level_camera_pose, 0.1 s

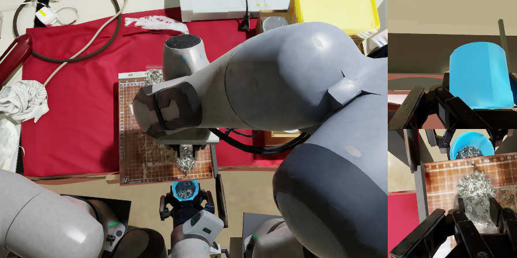R -20 847 216, 0 91 -41, -100 0 0, 36. L -24 918 132, -8 66 75, -99 0 -10, 72. Camera 907, 0 95 32, 100 0 0
R495712304500591459400500500036 L494730283492566575401500490072

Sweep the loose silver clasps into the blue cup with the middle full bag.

R495712304500591459400500500000 L494730283492566575401500489031
